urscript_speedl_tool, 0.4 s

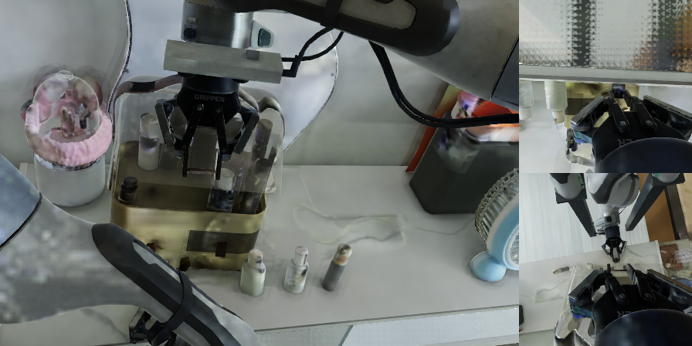R 13 485 534, 4 92 -38, -100 2 -6, 41. L -8 724 493, -21 30 93, -97 6 -24, 29. Camera 751, 13 66 74, 98 -19 0

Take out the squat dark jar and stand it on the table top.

speedl(in_tool([0.000, 0.000, 0.000, 0.00, 0.00, 0.00]), a=5) # right
rq_move(254) # right
speedl(in_tool([0.003, 0.001, 0.001, 0.00, 0.01, 0.00]), a=5) # left
rq_move(255) # left
